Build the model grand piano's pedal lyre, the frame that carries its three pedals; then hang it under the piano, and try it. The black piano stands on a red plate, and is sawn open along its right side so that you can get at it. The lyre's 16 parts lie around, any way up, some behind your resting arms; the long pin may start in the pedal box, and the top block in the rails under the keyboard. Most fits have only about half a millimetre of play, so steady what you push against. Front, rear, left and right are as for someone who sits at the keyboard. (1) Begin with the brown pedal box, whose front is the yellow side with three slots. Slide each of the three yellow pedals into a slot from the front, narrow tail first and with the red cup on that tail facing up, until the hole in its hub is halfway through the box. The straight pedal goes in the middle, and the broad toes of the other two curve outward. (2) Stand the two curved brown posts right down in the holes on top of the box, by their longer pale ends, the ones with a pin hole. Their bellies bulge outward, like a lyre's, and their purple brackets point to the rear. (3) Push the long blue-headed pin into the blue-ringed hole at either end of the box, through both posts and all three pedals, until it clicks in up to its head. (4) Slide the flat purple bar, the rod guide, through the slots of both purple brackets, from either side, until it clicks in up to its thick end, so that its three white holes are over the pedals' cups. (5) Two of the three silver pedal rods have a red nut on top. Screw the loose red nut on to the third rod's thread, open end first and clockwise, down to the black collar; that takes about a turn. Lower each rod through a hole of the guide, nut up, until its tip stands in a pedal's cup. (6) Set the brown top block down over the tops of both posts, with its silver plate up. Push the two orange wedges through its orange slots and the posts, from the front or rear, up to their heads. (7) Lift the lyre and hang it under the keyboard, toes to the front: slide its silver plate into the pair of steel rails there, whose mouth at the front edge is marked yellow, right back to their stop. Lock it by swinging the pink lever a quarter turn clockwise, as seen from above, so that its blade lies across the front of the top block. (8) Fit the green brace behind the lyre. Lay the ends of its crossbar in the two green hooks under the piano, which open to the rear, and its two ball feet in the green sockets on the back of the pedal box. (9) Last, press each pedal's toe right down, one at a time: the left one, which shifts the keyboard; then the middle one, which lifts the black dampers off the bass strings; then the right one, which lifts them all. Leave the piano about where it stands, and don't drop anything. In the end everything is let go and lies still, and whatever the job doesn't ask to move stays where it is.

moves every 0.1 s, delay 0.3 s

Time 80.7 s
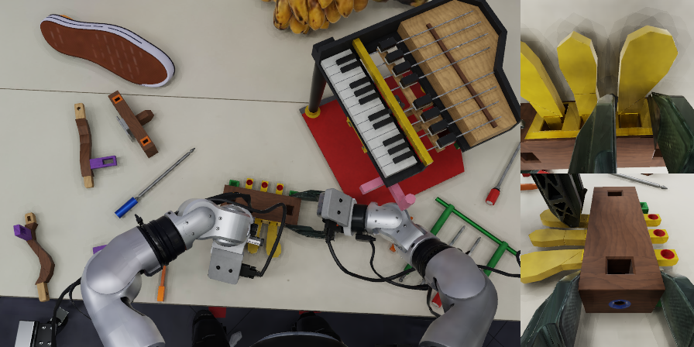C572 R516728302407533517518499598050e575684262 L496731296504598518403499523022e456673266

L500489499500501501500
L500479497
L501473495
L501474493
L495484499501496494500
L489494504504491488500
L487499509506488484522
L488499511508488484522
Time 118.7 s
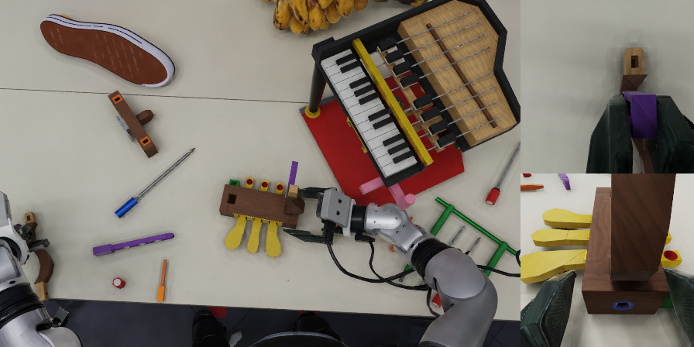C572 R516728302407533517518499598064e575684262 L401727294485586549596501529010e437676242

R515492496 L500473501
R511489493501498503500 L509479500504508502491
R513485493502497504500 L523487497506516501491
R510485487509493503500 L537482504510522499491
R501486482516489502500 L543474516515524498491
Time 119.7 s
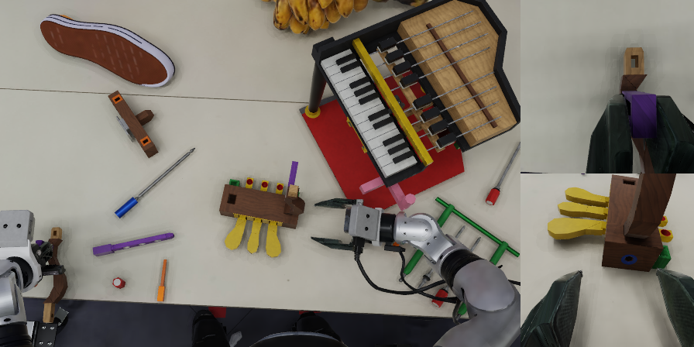C572 R528726296408536516511484598049e583680257 L415723286503586551600497500010e433671226

R496485477521484500500 L538474508513523500491
R496484477520483500500 L538475507512523500491
R496482479520483500500 L538477505512523500491
R496482480520484500500 L537479503511523500491
R496482480521484500500e508493490 L538480502511523500491
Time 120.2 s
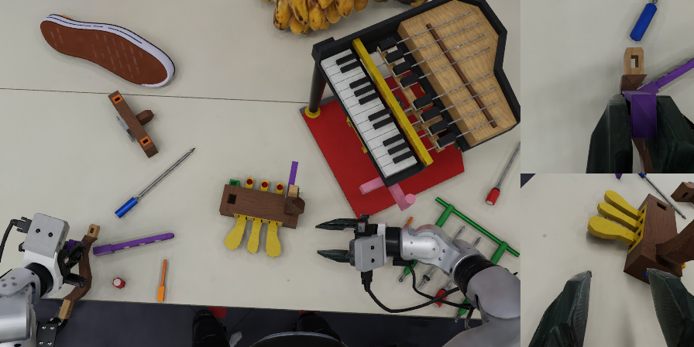C572 R529722287408538508489454588041e586676254 L433716286527577558593494465010e433671218

R497481480521484500500 L538480501511524500491
R497480481520483499500 L538481500510523500491
R496479482520483499500 L537482499510523500491
R497480481520483499500 L538483498509523500491
R497480482520484499500 L539484498509523499491
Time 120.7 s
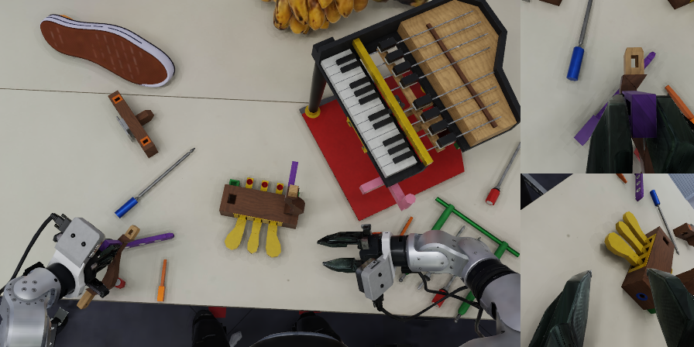C572 R530717281409542502470432567041e589672251 L449711285548569554576498436010e433672216

R497480482519484499500 L539486497509523499491
R498479483519484499500 L538486496509523499491
R498479484519483499500 L538487495509523500491
R498479484519483498500 L538488495508523500491
R499479484519483498500 L538489494508523499491
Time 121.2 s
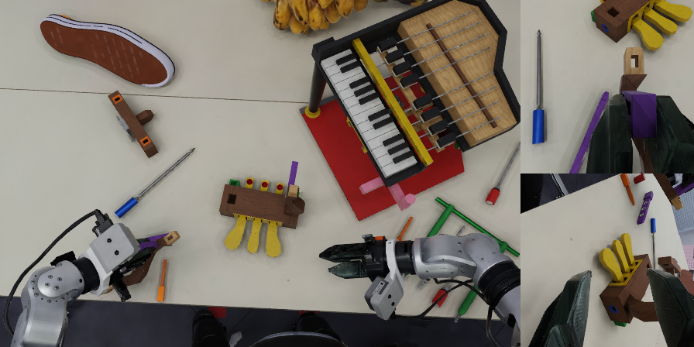C572 R530711276411546498457419540041e591667247 L464706283564563544554504416010e433672217

R500478485519484498500 L538490494508523498491
R500478486518484497500 L538492493507523498491
R499485489511488498500 L538494492506522498491
R498492491504493499500 L537497491505522498491e502511523
R499497493500496500500 L536500490505522499491
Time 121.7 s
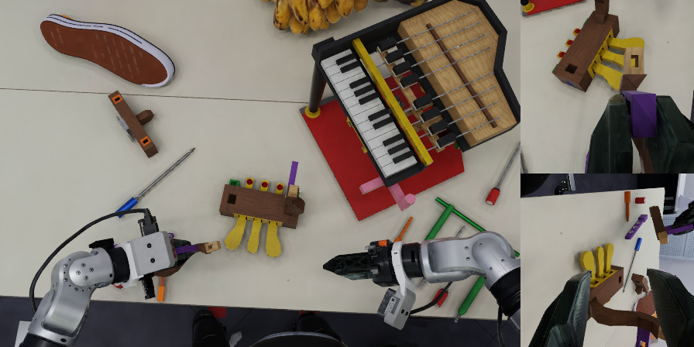C572 R531703273414551496449414505041e593662243 L481702281577558527523514404010e433671224

R499498494499497501500 L535501490505522500491
R499498495 L533503490505521501491
R499498495 L533503491505521500491
R499499496 L530503492505520500491
R499499497 L525503495505517501491
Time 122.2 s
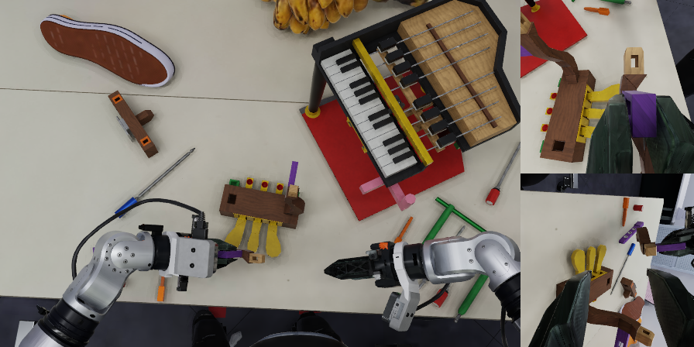C572 R531700271415553494448415495041e593660242 L500700278585553502487525404010e436678237

L519503497505513501491
L511501498504508500491
L509500499504506499491
L510498500504506499491
L511497500504507499491
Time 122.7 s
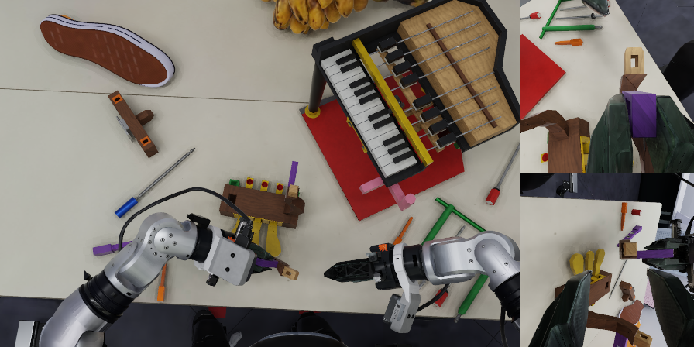C572 R531700270415552492448415495041e593660242 L510702275583554485465529411010e442684247

L508497500504506499491
L507497500504505499491
L508496500504505498491
L509496500504506498491
L507496501504505498491
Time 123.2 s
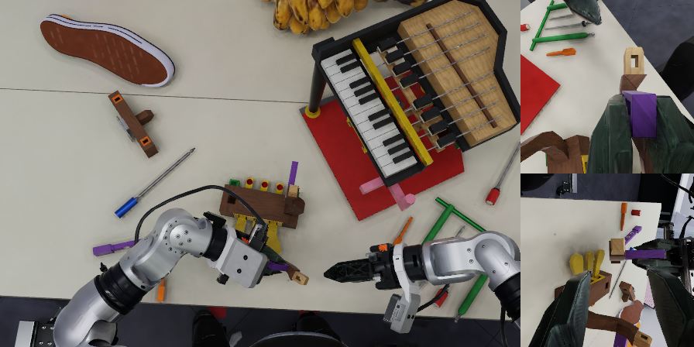C572 R531700270415552492448415495041e593660242 L514704274581554479457531415010e445686251

L503495502503503499491
L501494502
L501493502
L501493502
L501493501503500498491
